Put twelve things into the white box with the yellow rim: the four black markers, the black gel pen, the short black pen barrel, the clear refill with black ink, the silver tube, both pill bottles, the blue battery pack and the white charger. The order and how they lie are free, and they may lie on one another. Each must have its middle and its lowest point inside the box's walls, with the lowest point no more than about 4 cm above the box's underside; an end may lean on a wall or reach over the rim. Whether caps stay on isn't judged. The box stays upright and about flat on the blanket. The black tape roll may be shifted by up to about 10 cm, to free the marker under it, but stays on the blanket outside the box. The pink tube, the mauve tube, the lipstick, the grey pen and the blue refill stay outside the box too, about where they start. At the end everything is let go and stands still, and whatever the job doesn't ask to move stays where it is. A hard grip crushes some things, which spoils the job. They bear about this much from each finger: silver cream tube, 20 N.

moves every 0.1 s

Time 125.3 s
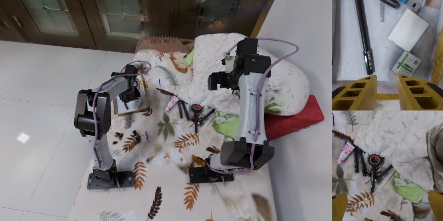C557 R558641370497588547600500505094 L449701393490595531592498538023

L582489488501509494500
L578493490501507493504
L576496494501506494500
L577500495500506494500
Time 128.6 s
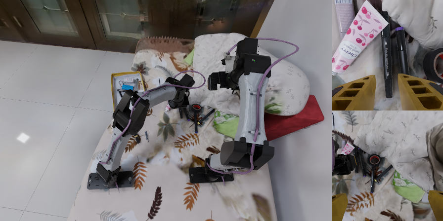C557 R558641370497588547600500505094 L517706387514594531598483510026

L504497499
L503498499
L503498499
L502498499
L502498499
L504506499
L506514500
L506520499
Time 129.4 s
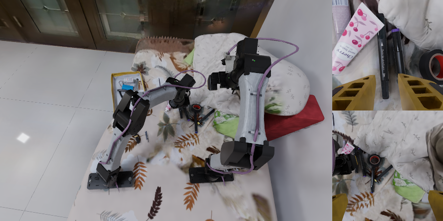C557 R558641370497588547600500505094 L518705387515593532598481510026

L503527498
L499529496
L497529495
L497525495
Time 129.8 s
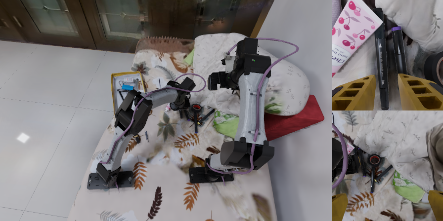C557 R558641370497588547600500505094 L519711387515593533598480510026

L497522496
L497520496
L497518496
L497516496
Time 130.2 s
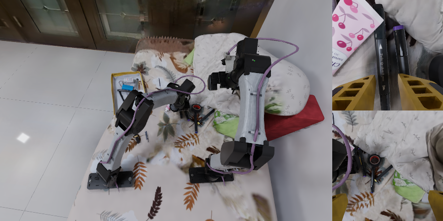C557 R558641370497588547600500505094 L520714388516593533597480510026

L496514495
L496513495
L495512494498499502500
L495512494498499502500
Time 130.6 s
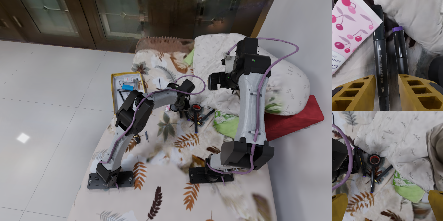C557 R558641370497588547600500505094 L520714388516593534597479510026

L495512494498499503500
L495512494498500503500
L495512494498500503500
L495512494498500503500
L495512494498500503500
L495512494498500503500
L495512494498500503500
L495511494498500503500
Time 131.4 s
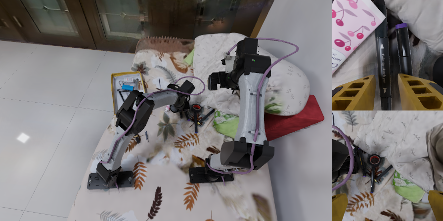C557 R558641370497588547600500505094 L520716387516593533597480510026

L497507496
L498502499
hold
hold
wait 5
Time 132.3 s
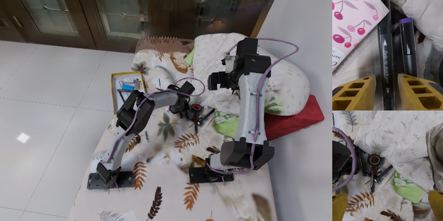C557 R558641370497588547600500505094 L519717386514594532598481510026

L499500500500500500495
L499500500500500500495
L499501499500500500491
L499500499500500500491
